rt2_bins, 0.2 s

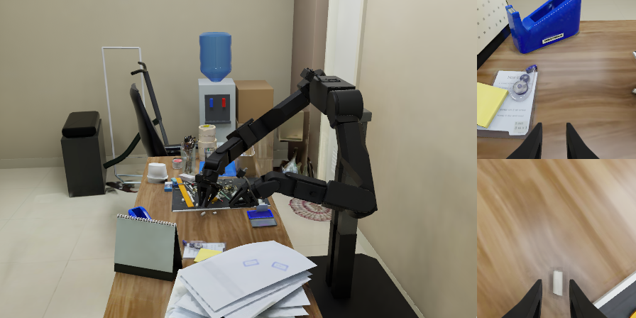R 539 144 51, 30 48 -82, 85 -53 0, 23. L 434 326 135, 86 -3 -50, -3 -100 1, 20. Camera 533 1733 824, -8 -94 -34, -100 9 0

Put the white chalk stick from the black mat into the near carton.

0 128 128 128 128 128 128 195 128 128 128 128 128 128 204
